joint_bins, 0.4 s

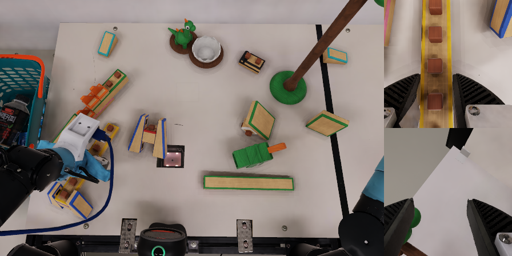R joints 15 48 -23 59 -58 1, 280 -390 338, 82 -52 23, -14 -57 -81, 59. L joints -19 74 -35 3 42 5, 228 225 36, 24 -4 -97, -40 -91 -6, 32. Camera 117 -22 690, 28 1 -96, 1 -100 0

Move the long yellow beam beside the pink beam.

128 128 128 128 128 128 164 126 126 125 131 133 124 68
